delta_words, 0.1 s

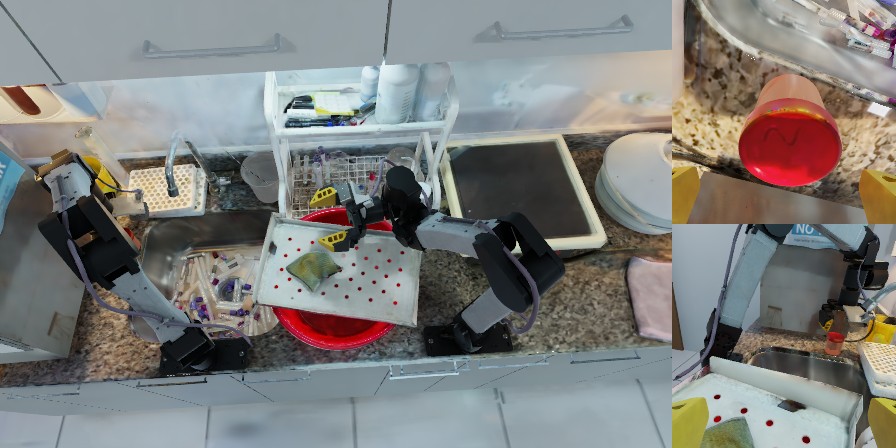R -48 729 408, -97 0 -23, -23 -9 97, 80. L -576 880 473, -10 99 -5, 40 0 -91, 80. Camera 967, -2 88 48, 100 2 0

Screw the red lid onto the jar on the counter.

R close 1 L right 21 up 44 near 19 tipaway 0 open 1
